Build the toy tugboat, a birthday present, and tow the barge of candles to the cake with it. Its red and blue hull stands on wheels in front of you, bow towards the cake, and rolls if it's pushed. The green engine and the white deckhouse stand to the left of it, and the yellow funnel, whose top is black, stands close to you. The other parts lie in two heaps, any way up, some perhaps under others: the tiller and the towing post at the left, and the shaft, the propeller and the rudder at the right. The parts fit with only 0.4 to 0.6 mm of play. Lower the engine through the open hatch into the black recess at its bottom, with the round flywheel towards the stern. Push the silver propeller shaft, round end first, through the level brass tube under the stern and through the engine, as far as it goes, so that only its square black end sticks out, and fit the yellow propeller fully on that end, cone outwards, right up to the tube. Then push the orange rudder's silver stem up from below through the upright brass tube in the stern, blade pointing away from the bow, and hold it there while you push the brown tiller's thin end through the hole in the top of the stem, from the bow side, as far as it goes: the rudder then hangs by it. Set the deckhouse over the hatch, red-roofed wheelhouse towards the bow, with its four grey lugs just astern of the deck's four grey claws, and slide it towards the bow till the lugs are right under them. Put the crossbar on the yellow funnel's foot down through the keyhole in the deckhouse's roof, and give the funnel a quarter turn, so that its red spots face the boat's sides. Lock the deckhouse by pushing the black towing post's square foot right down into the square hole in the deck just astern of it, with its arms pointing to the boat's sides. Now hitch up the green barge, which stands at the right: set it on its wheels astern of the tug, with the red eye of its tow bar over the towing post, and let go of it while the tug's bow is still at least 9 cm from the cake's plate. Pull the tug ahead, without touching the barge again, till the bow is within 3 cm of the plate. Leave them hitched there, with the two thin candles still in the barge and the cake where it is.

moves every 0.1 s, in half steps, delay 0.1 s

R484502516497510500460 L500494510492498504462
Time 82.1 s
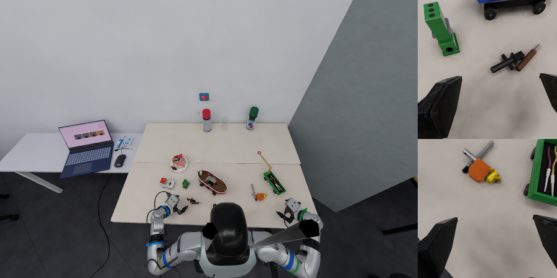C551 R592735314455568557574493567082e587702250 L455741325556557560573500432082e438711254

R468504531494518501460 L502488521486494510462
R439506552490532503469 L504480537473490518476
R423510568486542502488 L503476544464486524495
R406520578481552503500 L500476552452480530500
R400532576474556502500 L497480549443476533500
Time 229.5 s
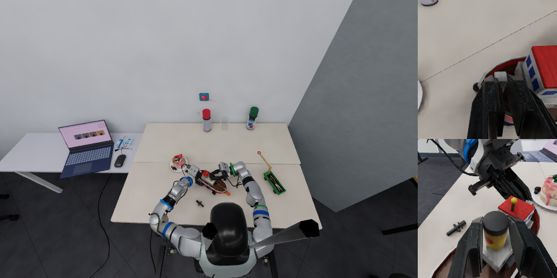C551 R495717350406528482481501598025e548694314 L481726363549550571582501443011e437697290

R501506498500500497476
R502504501
hold
hold
hold
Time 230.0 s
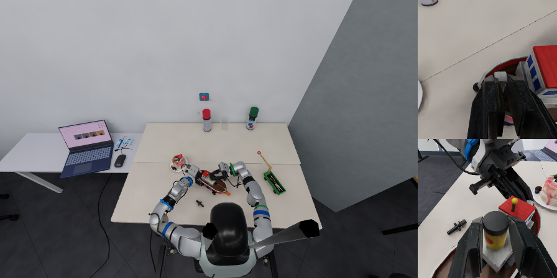C551 R496717350406529482481501598025e550694314 L481726363549550571582501443011e437697290

R503504500497500500490
R504506498
R502506501496510502490
R500504500497516500490
R498506499497526500490
R498504499497534500490
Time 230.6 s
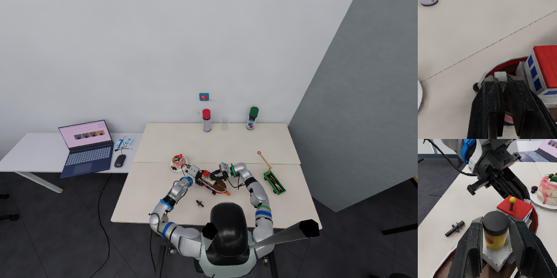C551 R496717350404527489489501599025e556695312 L481726363549550571582501443011e437697290

R496504499496540499490
R497504500496544499490
R496502502496546499490
R496502502496546499490
R497502500496530499490
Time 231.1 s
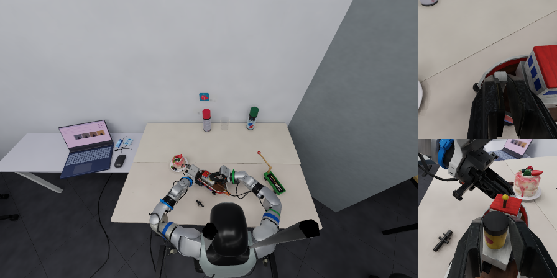C551 R496717351406528521522501598025e568697307 L481726363549550571582501443011e437697290

R498502499497514500490
hold
hold
hold
hold
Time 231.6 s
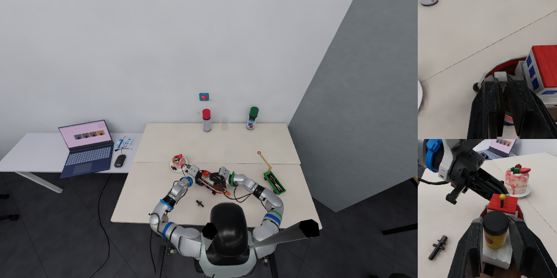C551 R495717351408528526528501596025e570697306 L481726363549550571582501443011e437697290

hold
hold
hold
R499502502500516500490
R500500503500532500490
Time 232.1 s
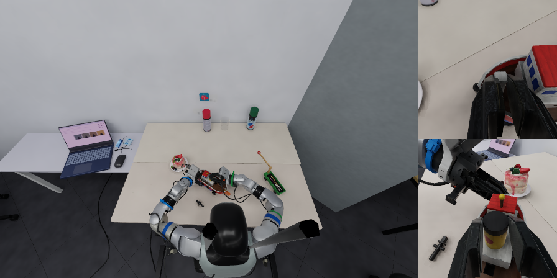C551 R495717351408527529530502595025e570698306 L481726363549550571582501443011e437697290

R499500502500542500490
R498500503500544500490
R498500503500544500490
R498500503500544500490
R500500503498544499490
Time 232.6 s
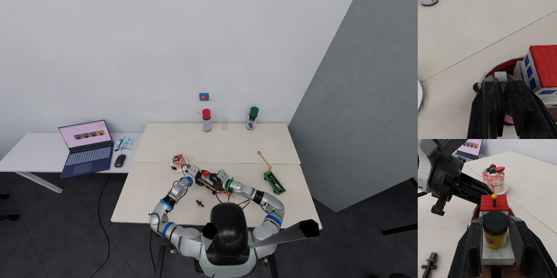C551 R495717352423527558560502580025e570701304 L481726363549550571582501443011e437697290

R500500503498544499490
R500500503500544500490
R500500503500544500490
R502500504501544498490
R504498505503544500490e448534500
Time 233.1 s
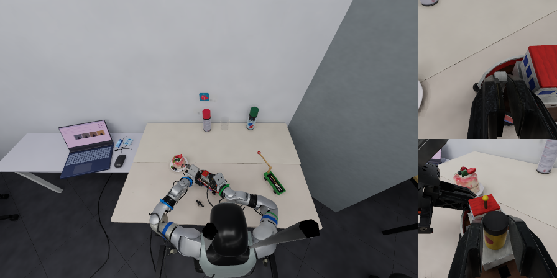C551 R495717353447528580584501555025e563707304 L481726363548550571582501443011e437697290

R505498506503544500490e443534497
R507498507503546500490
R507496507503546500490
R508496506502546501490
R507496505502530501490
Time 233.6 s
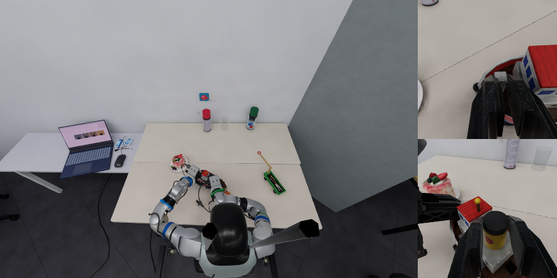C551 R496717353477528593597500524025e552712304 L481726363548550571582501443011e437697290

R504498505503514500490
R500496503
R500496503
R499496502
R499496502
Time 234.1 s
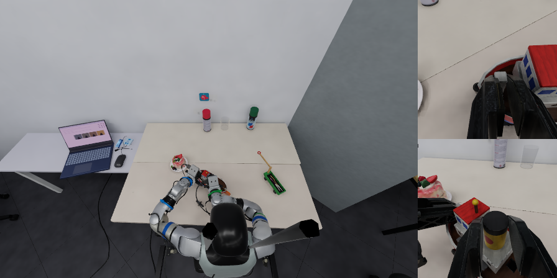C551 R496717353482528594598500519025e548713304 L481726363548550571582501443011e437697290

R500496503
R500496503
R500496503
R499496502
R499496502
R499496502
R500494503
R500494503502502501514
R499494502502500501509
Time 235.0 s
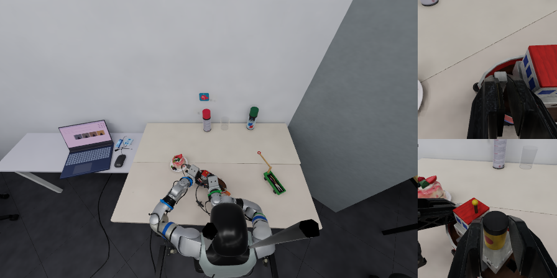C551 R496718354483528594598500518027e548713304 L481726363548550571582501443011e437697290

R502496501502500501506
R497492498
R495492497
R498494499
R500494486
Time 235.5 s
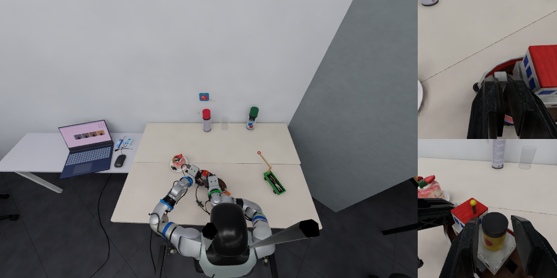C551 R496718354483528595598500518034e548713304 L481726363548550571582501443011e437697290

R503492471499500502500
R506490460503498500500
R505490455507494497500
R500486458517484497500e519524477
R496480463527478497500e527526472
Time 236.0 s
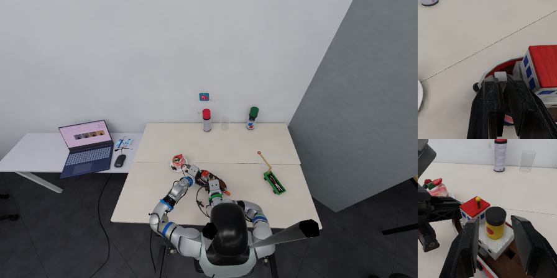C551 R497714347479523595598500521034e551714302 L481726363548550571582501443011e437697290

R496474468537474496500
R494468467544472497500
R489468460547466496500
R488466458551462497500
R489464453554460496500
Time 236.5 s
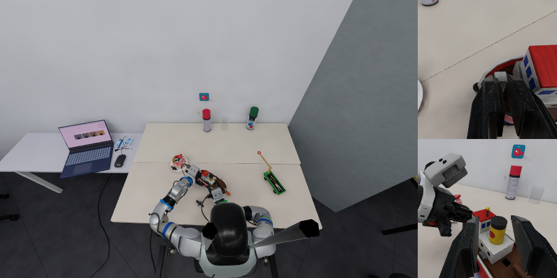C551 R496707340459493591590485540034e560715299 L481726363548550571582501443011e437697290

R487462449557458496500
R486464446558456494500
R488470448557454491500e542482485
R490480449555454485500e540478489
R491490450551454480500
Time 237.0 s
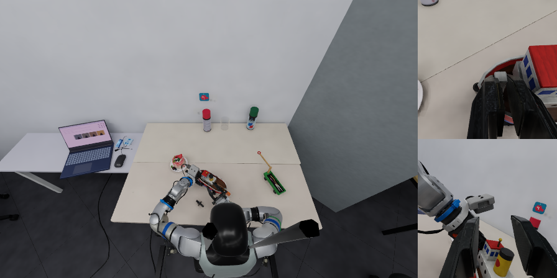C551 R494700330431462561572459556034e571709298 L481726363548550571582501443011e437697290

R493496454550454474500
R493500454547454472500
R494504457547456472500
R495506458545456471500
R498506462545458471500
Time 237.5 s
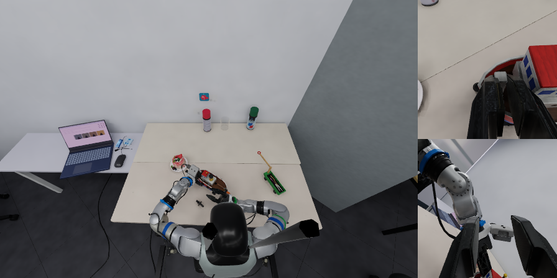C551 R492698319409463516540425552034e576701300 L481726363548550571582501443011e437697290

R501506464545458471500
R496512475547464467500
R495518487547470464500e486474520
R488526504549480461500e483476520
R484526516552484461500
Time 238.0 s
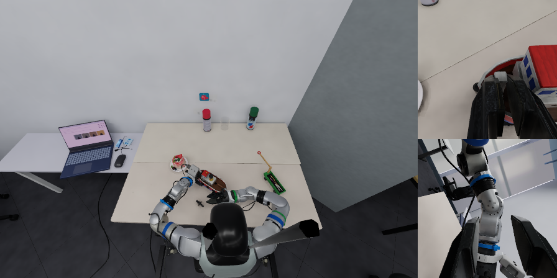C551 R491701312403490478504403525034e573692305 L481726363548550571582501443011e437697290

R480526522555486460500
R481528523553488459500
R482528526553490459500
R482528526553492459500
R480528528553490459500
